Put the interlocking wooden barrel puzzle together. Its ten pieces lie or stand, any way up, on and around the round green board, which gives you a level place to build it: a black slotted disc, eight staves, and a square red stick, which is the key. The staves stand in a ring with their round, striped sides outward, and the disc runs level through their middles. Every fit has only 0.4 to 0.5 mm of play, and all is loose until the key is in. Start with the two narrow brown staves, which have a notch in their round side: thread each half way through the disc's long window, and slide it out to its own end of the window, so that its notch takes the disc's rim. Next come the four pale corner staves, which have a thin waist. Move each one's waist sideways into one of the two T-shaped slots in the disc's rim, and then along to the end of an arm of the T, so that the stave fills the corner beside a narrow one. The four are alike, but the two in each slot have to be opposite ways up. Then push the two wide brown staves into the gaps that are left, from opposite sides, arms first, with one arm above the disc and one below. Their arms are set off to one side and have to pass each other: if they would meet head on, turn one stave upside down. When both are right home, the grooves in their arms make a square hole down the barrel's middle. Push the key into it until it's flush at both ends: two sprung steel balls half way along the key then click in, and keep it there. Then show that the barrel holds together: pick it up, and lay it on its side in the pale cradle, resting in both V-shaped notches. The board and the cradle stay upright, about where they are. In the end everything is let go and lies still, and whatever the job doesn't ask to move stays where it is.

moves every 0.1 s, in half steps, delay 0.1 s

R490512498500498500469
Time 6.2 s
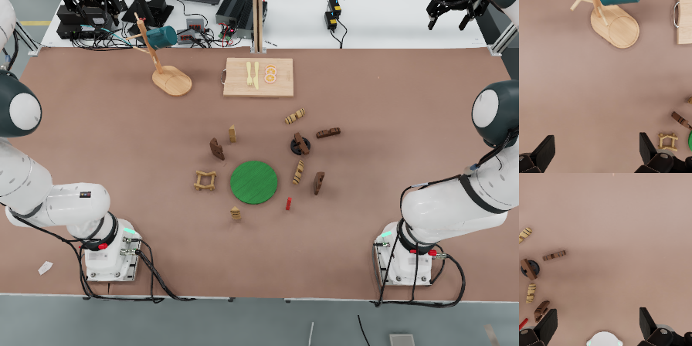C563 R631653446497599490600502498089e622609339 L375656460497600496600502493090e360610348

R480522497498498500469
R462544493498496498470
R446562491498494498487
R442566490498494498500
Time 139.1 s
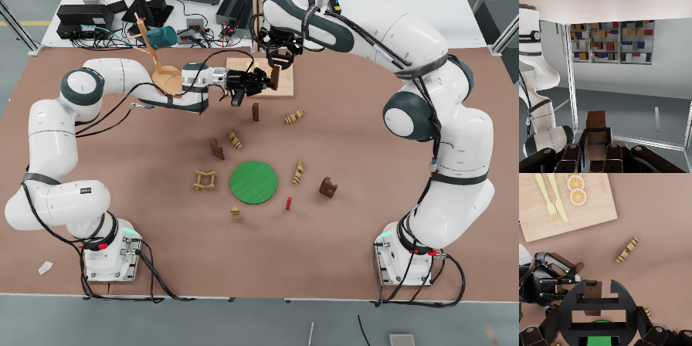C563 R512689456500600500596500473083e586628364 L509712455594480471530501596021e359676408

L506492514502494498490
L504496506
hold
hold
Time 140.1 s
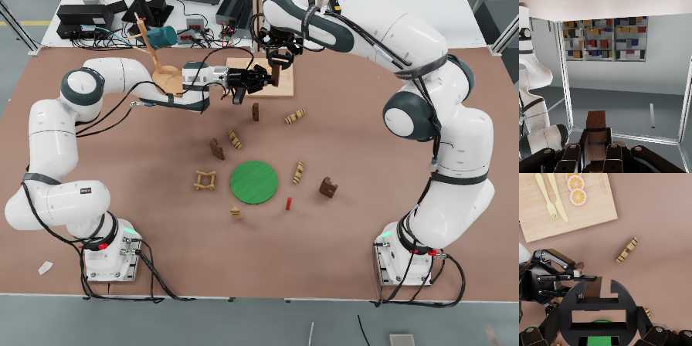C563 R512689456500600500596500473083e586628364 L510711457594479474526500596021e360676408

L504484492
L502486488
L498492486
L494498488
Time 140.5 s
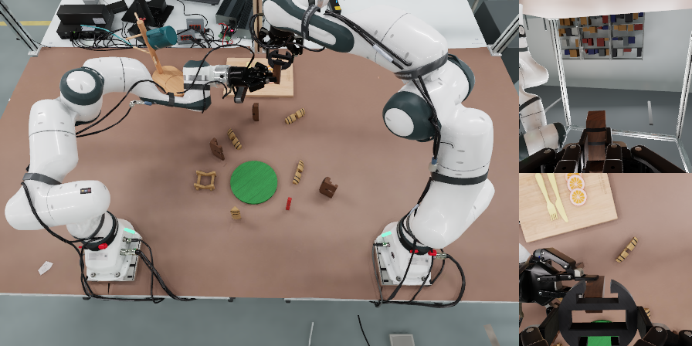C563 R512689456500600500596500473083e586628364 L511708457595478476525499597021e360676408

L492500488
L492500488
L492500488
L492500490
L492498492
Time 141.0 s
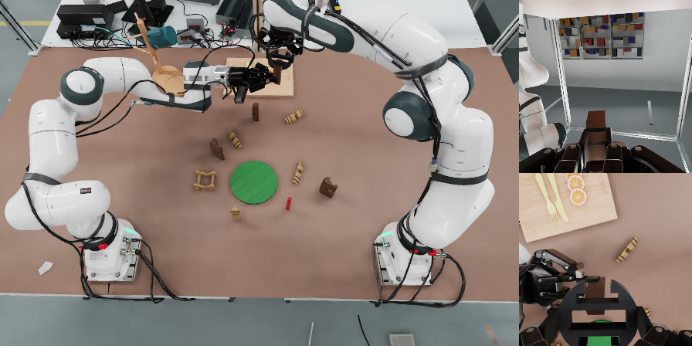C563 R512689456500600500596500473083e586628364 L512708456595478476525499597021e360676408

L492498496
L494498498
hold
hold
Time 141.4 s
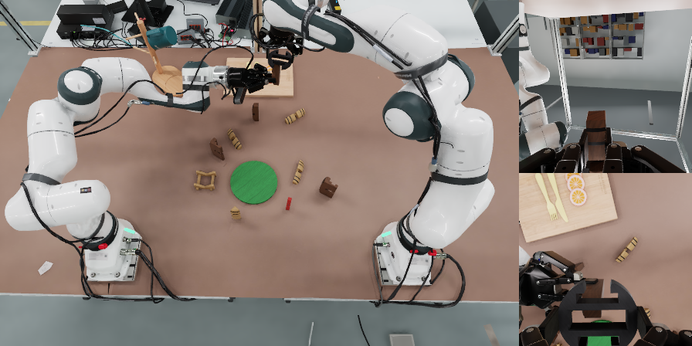C563 R512689456500600500596500473083e586628364 L510708456595478476525499597021e358675408

hold
hold
hold
hold
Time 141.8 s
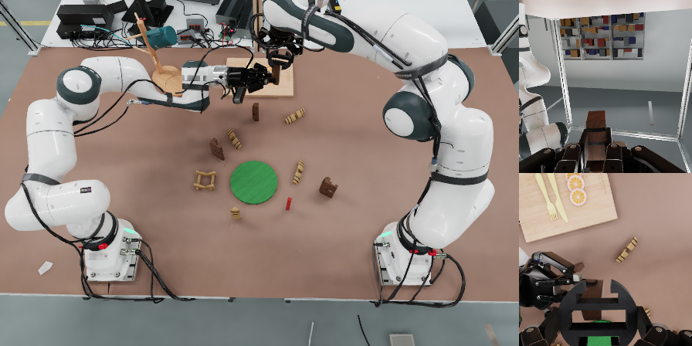C563 R512689456500600500596500473083e586628364 L510708456595479476525499597021e358675408

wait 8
L502498500
L502496500
L502492502
L500488502
L500486502
L500484502
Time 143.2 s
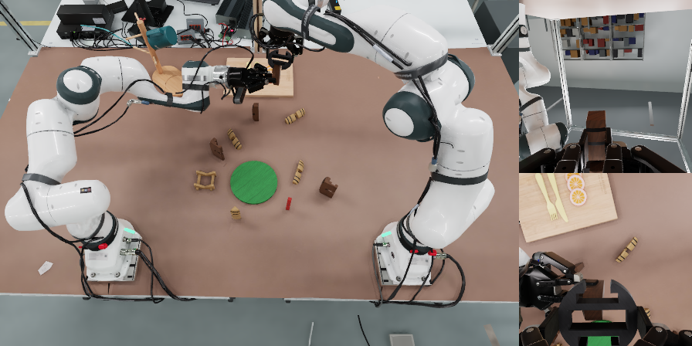C563 R512689456500600500596500473083e586628364 L510707455595479475525499597021e358674408

L500486500
L500488500
L500490500
L500492500
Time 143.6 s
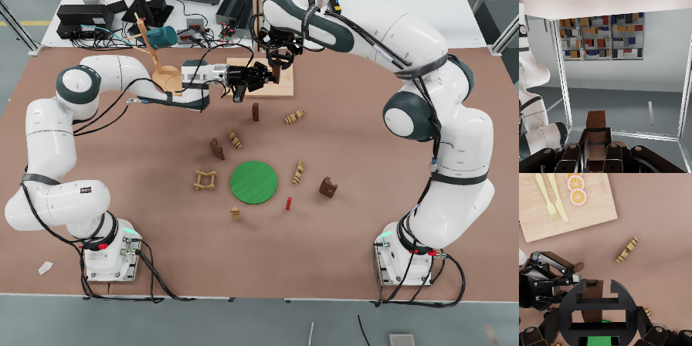C563 R512689456500600500596500473083e586628364 L511706456595479475525498597021e358674408

L500492500
L500492500
L500492500
L500494500
L500494500
L500494500
